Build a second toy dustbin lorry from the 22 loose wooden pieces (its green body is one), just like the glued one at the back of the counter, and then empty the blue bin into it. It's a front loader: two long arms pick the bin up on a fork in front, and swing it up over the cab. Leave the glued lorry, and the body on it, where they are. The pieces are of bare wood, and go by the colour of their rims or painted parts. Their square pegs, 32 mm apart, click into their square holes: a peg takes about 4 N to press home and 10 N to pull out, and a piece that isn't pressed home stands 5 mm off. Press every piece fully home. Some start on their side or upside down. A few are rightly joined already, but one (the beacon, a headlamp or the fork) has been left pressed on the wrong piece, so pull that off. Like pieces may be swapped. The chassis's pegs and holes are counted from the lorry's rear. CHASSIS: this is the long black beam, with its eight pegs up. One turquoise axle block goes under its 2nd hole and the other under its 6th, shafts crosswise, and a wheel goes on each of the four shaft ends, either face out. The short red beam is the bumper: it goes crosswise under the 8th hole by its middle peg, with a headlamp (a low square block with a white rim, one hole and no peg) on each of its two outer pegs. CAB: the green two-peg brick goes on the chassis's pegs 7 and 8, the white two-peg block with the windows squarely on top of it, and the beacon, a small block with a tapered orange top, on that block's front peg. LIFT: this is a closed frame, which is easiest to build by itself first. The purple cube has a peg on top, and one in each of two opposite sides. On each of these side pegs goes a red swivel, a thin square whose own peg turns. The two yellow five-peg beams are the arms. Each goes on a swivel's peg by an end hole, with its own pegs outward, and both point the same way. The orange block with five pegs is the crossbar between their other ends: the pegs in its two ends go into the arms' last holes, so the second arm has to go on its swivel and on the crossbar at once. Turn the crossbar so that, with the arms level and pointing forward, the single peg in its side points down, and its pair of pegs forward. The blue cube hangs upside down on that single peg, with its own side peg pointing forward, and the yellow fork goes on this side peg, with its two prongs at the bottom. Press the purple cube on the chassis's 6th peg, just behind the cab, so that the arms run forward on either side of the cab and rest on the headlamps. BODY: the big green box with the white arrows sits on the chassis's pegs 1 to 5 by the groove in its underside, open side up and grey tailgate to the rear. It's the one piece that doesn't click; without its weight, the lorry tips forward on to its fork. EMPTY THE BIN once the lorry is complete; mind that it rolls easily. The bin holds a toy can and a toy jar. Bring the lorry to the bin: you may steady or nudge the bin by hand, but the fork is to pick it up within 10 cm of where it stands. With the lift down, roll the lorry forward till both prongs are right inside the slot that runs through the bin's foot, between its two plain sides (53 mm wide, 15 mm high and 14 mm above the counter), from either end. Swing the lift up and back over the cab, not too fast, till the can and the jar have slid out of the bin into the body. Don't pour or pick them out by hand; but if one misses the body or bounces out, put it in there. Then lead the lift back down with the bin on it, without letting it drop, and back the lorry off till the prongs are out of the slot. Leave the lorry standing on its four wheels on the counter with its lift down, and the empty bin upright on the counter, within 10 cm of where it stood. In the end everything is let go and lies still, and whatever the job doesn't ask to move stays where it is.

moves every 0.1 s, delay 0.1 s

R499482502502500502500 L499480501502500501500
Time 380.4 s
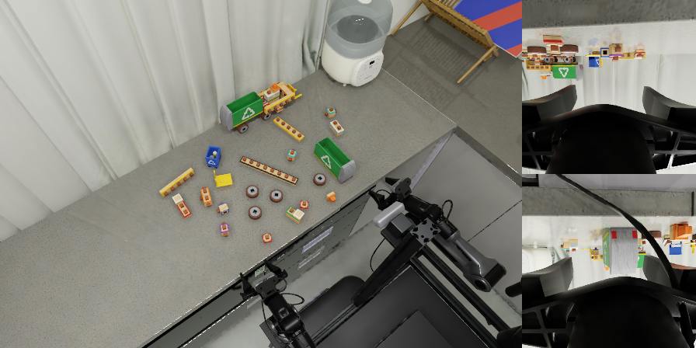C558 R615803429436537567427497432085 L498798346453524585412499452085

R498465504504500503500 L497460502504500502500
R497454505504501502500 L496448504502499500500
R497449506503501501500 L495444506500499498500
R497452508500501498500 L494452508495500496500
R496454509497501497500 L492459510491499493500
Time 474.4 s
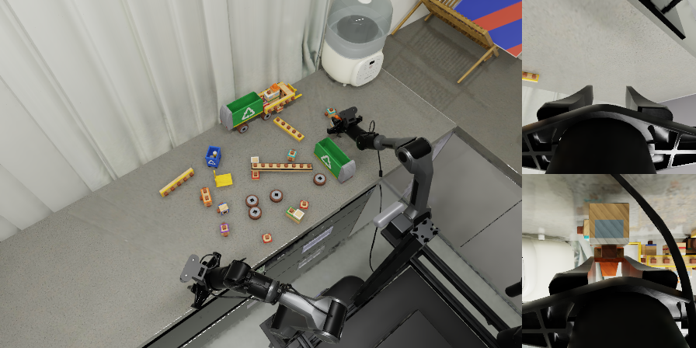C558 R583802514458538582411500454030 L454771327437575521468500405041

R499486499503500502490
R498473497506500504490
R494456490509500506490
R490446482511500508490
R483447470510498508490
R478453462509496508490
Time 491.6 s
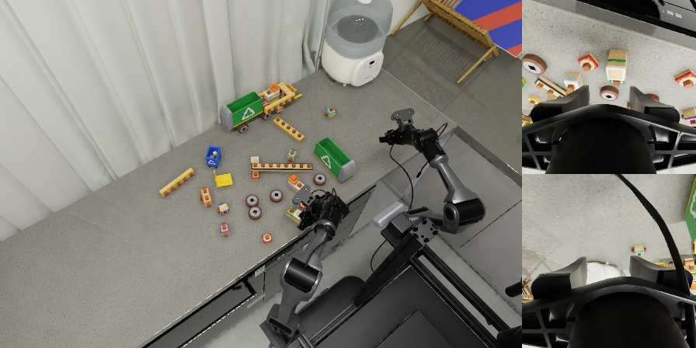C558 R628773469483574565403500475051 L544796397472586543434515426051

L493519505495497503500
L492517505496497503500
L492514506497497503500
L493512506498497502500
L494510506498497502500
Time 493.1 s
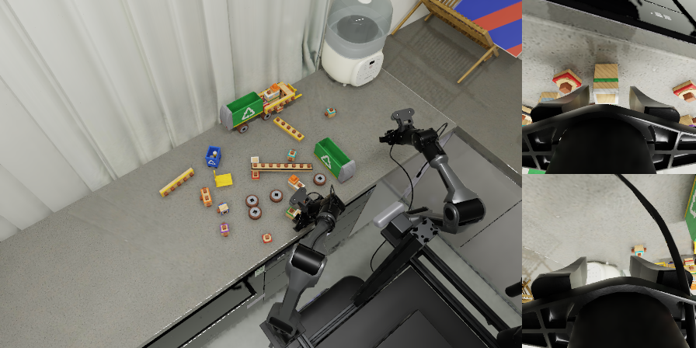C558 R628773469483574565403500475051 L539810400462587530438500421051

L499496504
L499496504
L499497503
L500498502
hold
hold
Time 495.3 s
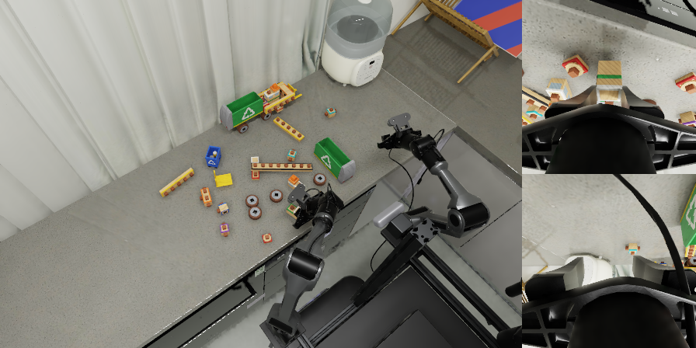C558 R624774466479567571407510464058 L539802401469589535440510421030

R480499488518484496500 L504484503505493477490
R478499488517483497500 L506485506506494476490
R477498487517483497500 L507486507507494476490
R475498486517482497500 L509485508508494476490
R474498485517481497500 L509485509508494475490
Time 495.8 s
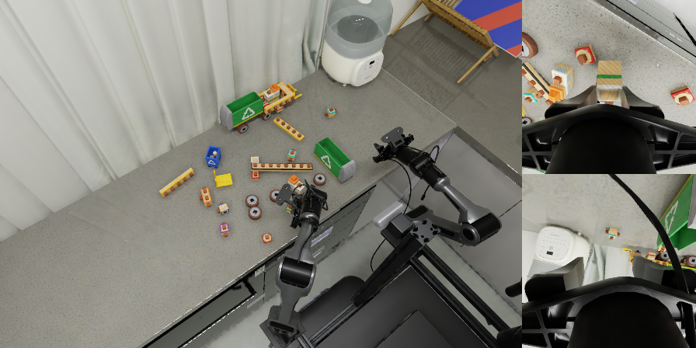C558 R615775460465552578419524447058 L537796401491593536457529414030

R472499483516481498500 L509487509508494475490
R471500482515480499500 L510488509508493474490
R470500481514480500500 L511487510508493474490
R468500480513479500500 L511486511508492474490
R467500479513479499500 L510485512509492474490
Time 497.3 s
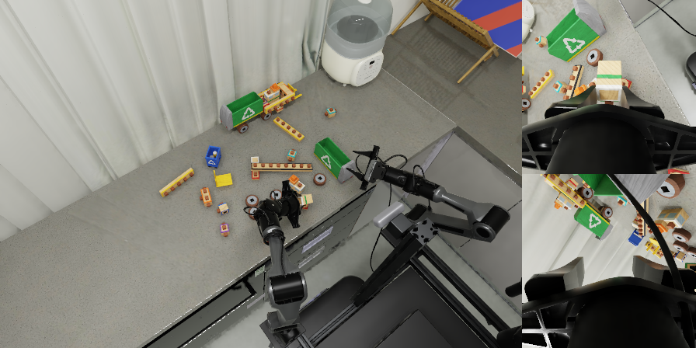C558 R581776437414528543479557421058 L539785403551563559528553420030

R467507476498478499500 L504482513507487470490
R467504477497478500500 L503484512506490477490
R468502479496479501500 L503485510504492484490
R470501479495479501500 L503487509503495489490
R471500480494479501500 L503489508502495490490
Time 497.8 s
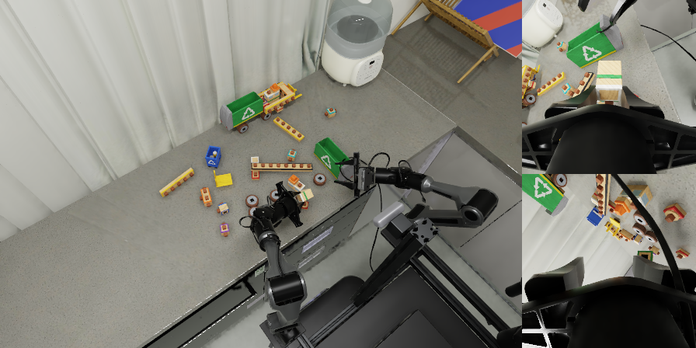C558 R568780427406532512510558419058 L539784405555551566543550425030

R473500482493480501500 L503489508502495491490
R477499485493482501500 L503489508502495491490
R483498489493488501500 L503490507502496492490
R487497492493490502500 L502492506502497493490
R488496494493491502500 L502494504501498495490
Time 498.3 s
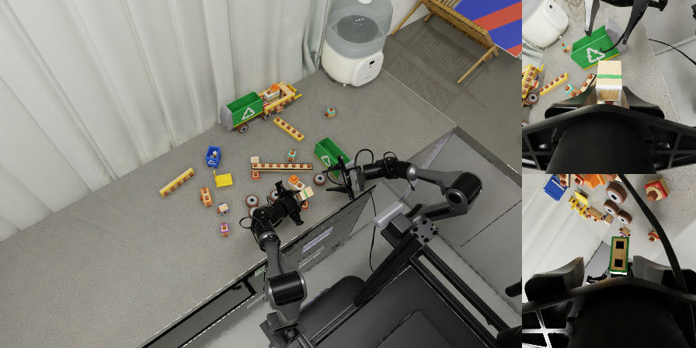C558 R559781420408535482535554424058 L539782406556546569548549428030

R489495495493492502500 L502496502500499497490
R490495497494494502500 L501499501
R493495500494498503500
R493494500494496503500
R493493499494494502500
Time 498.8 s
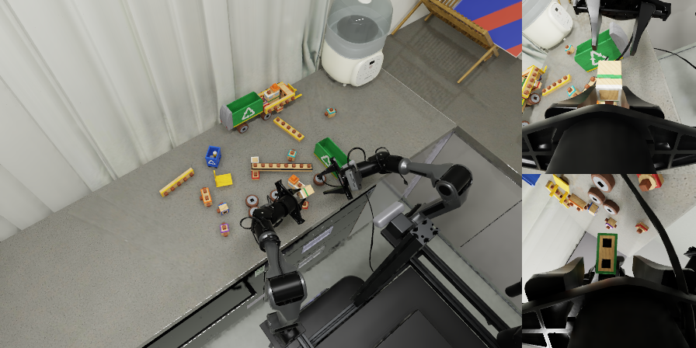C558 R556782417411535470545552427058 L539781407556545570550549428030

R492493499494491502500
R494493500493494502500
R496493502494499503500
R497492503494503503500
R497491505495504503500
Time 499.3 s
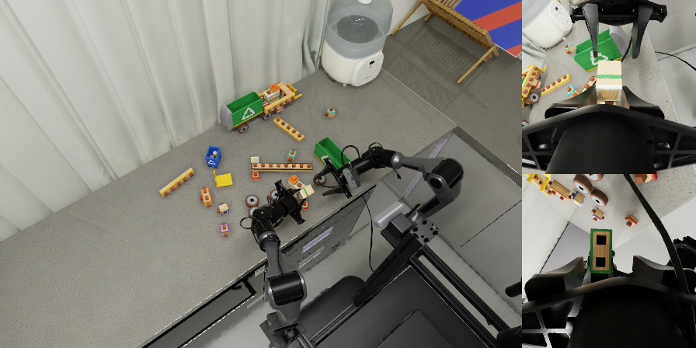C558 R555783415416536459554550433058 L539781407556545569550548428030

R497491505495504503500
R497491505495505503500
R498492505496504503500
R498494504497503502500
R500497501498502501500
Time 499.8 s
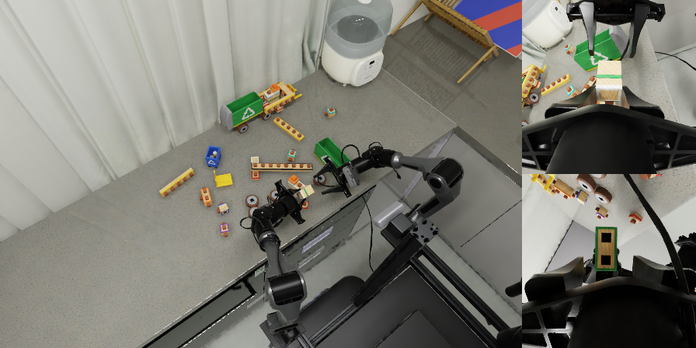C558 R554781417414532460551549429058 L539781407556545569550548428030

hold
hold
hold
hold
hold
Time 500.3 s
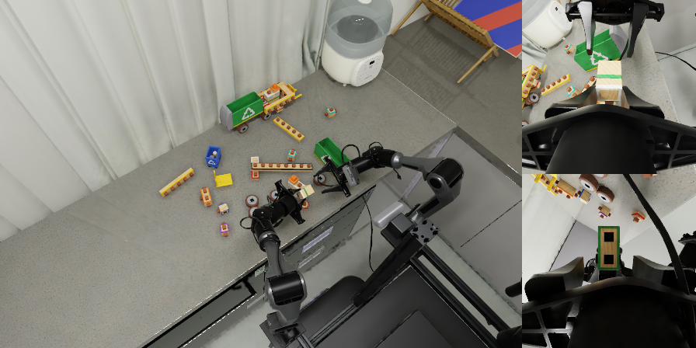C558 R554781417414532461551548428058 L539781407556545569550548428030

hold
hold
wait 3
R493502498
R487504495
R488504497
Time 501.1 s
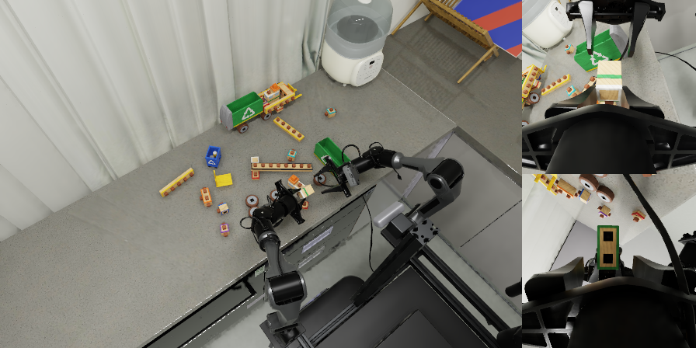C558 R553780416414531460550548428058 L539781407556545569550548428030

R487506498
R487507500
R488506501
R488505501
R489504500
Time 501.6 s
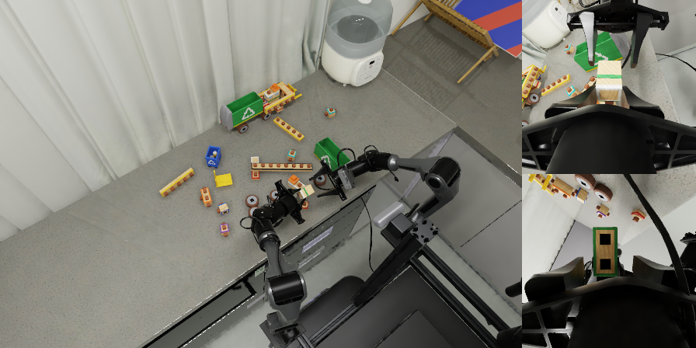C558 R549782413414532460551547428058 L540781407556545569550548428030

R488503500
R488503500501501501500
R488502500
R490502500
R493501501
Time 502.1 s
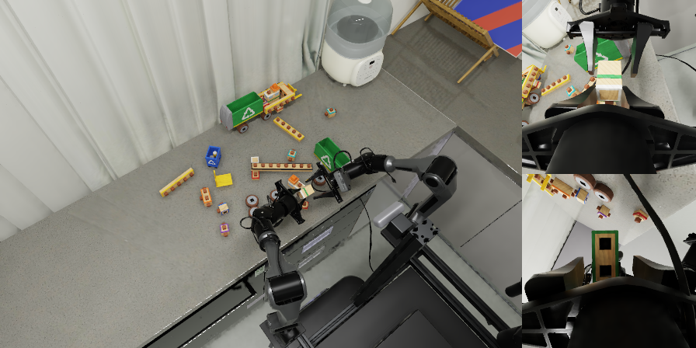C558 R546784412413531461550547427058 L540781407556545569550548428030

R495500502
R496500502
R496500501
R496500501
R497499501
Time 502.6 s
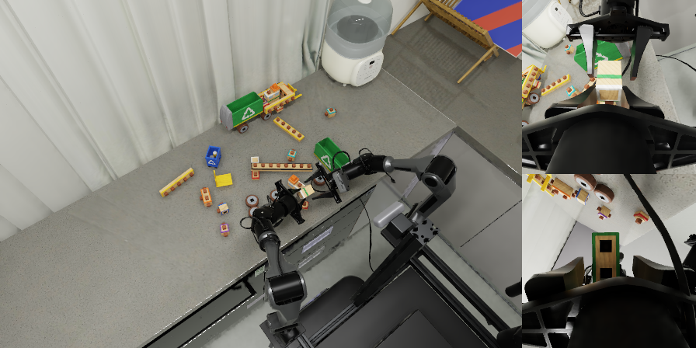C558 R545784413413531461550547427058 L540781407556545569550548428030

R498499501
hold
hold
hold
R500500500500500500460
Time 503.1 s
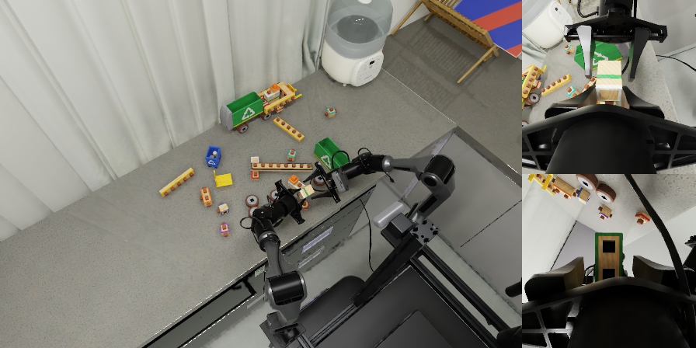C558 R545784413413531461550548428058 L540781407556545569550548428030

R500500500500500500460
R500500500500499500460
R500500500500499500470
R500500499500500500470
R501500499500500500470
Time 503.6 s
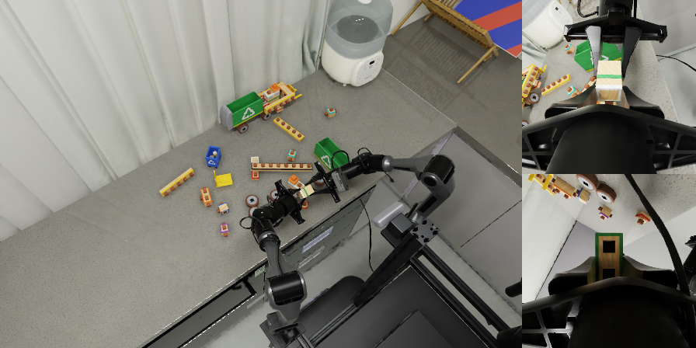C558 R545784413413531461550548428031 L539781407556545569550548428030

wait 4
R501504506501502498490 L493504501500498503490
R502508513502505497490 L485508503500496505490
R504510518504507494490 L480510503499494509490
R505513523506508491490 L475511504498493513490
R505515528505508492490 L470513503498495512490
R505516533504508494490 L465515504500496511490
R506517535501512498490 L462515505503492508490
R507517535498517500490 L460516505505487505490
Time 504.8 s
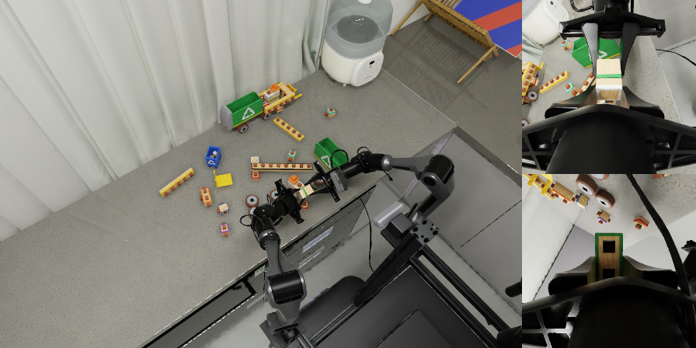C558 R544785414414534462551548429031 L539783408555549568548548427030

R510516534500520496490 L459512504503483509490
R510514530502520492490 L465508502500482511490
R505504513505507492490 L485501499497493510490
R503498504507497492490 L494502496495503511490
R501497501503492497490 L495506496496507506490
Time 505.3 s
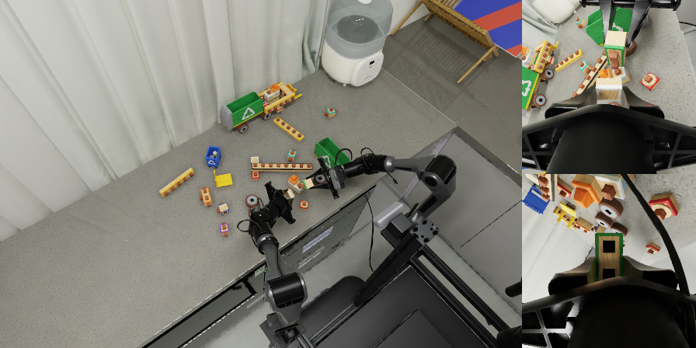C558 R547791424413544478543548423031 L528786409539554574551555434030

R500497501500491502490 L496507497499508501490
R499496498497496505490 L498505499501502497490
R498494495497501505490 L500498502502496497490
R498494496498503503490 L499497502502494498490
R499496497498503502490 L497500501501495499490
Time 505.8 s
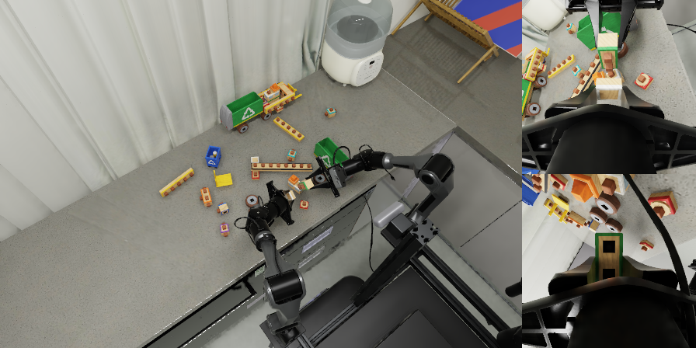C558 R547790423413541473545548425031 L530786408545553572547554430030

R501496499 L494501501500495500490
R501496500 L493501501500496501490
R501497500 L493502500500496501490
R501497500 L494502500500496501490
R501497500 L495502500500497501490
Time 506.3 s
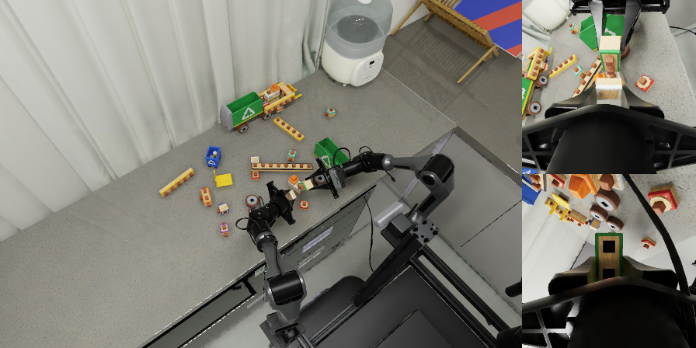C558 R546790422412540474544548424031 L530786408544553573549554432030

L496501500
L497500500
hold
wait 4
R510496507501501501490 L491498494501501502490
R520493515502502501490 L482496488501502503490
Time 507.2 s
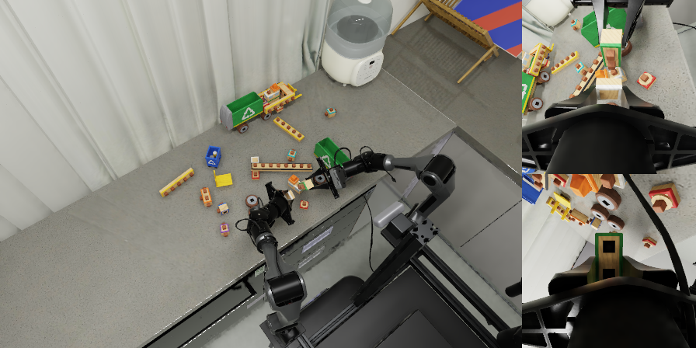C558 R547789423412539475543548424031 L528786408542553574550554433030

R526485521504505503490 L482495490502505507490
R527480523505508504490 L487496493503509511490
R527477523506510505490 L491495498504511514490
R518484516504507504490 L495495499503510511490
R518489519503508503490 L495497502503509511490
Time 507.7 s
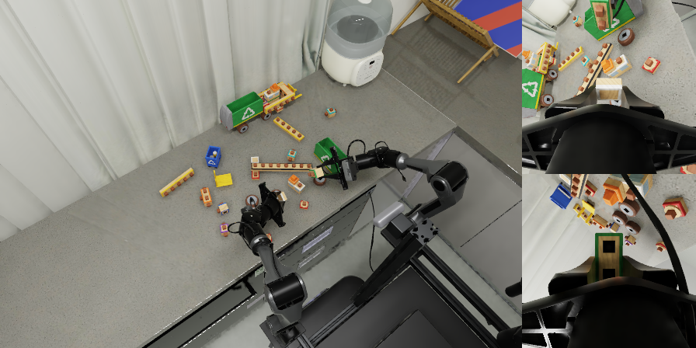C558 R557781433407536489531557423031 L521783406540554574540562433030

R521491525502510502490 L494499505503509512490
R526490531503513502490 L491500507503510513490
R519493523502509501490 L493501506502508510490
R519496524501509501490 L493502507503508511490
R522497528500511501490 L493503508503509512490
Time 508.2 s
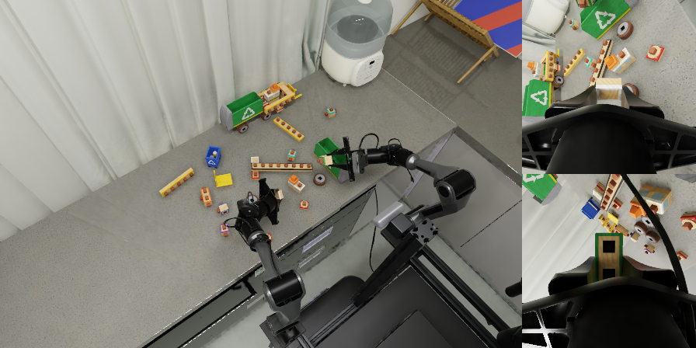C558 R567776444406533506516561423031 L518783408539557572524570432030

R527497534501514501490 L491502510504510514490
R520498526500511500490 L493502508503508511490
R520500527499511500490 L493502509503508512490
R523502532499512500490 L492502510503508513490
R528502538499514500490 L491502512504509514490
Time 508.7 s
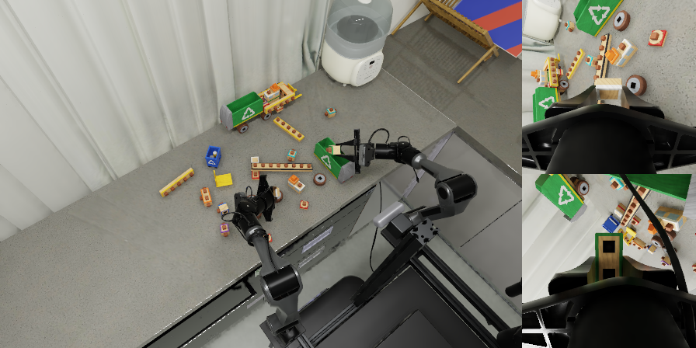C558 R575775454407532520504562422031 L515783411538559571509574433030

R521502531499511500490 L494502510503508512490
R521504531498511500490 L495502511504508512490
R523506536497512500490 L494502512504508513490
R527507542497514500490 L493501514505509515490
R521507535497511500490 L493500511504507513490
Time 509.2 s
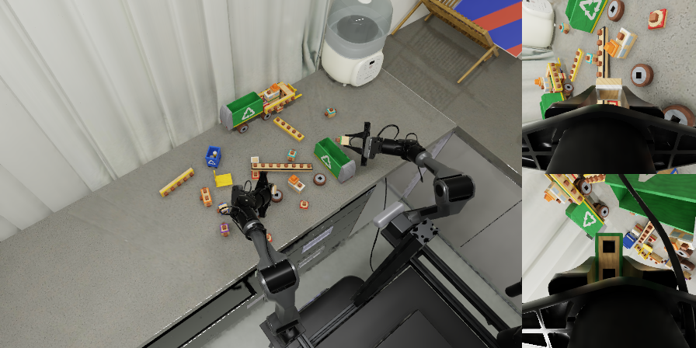C558 R584775465412532534492561421031 L512785415537562570493577436030

R521509535496511500490 L493500512504508513490
R523513538495511500490 L492501514505508514490
R527515542494512500490 L491501515505509516490
R521513534496510500490 L493500512505507513490
R518520529494509500490 L492499514505507514490
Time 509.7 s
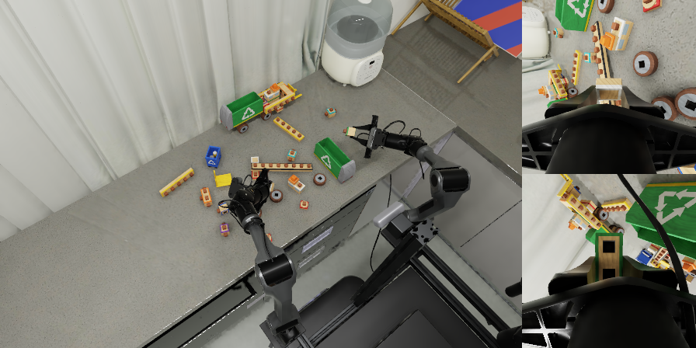C558 R593779477417534544481557420031 L510787419536564568476576440030

R517528527491508500490 L490499516506508515490
R518534528489508500490 L489499519507508517490
R513524521492506499490 L487501522508510520490
R507512514496504500490 L485501525509511523490
R503503508 L484501527510512525490
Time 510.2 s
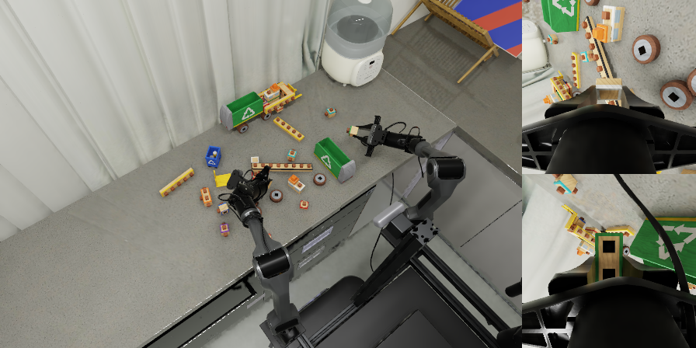C558 R598789484421540547475548416031 L508789425533567567457574448030

R502500507 L483500527511512526490
R502500506 L483499528511512526490
R502501506 L483498528512512526490
R502501504 L483498528512512526490
R501501502 L483497528512512527490
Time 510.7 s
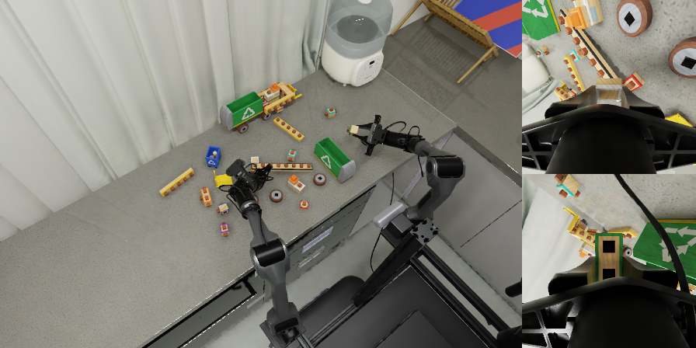C558 R598789485421540547474548416031 L503795433528569567430563465030

L483496528512512527490
L484494527513512527490
L487490521511508521490
L487489519511507520490
L487488518511507519490
